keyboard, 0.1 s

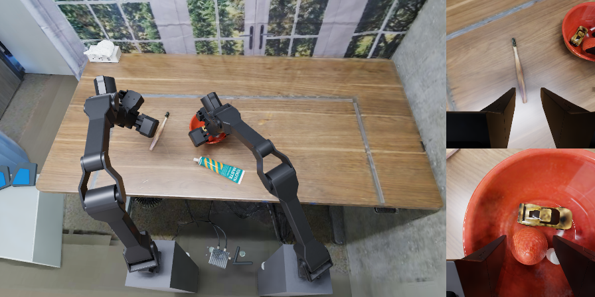R -67 895 573, -32 88 35, 82 7 57, 52. L -290 767 538, 22 87 45, 89 0 -46, 28. Camera 934, -1 87 49, 100 1 0

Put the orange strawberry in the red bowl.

-
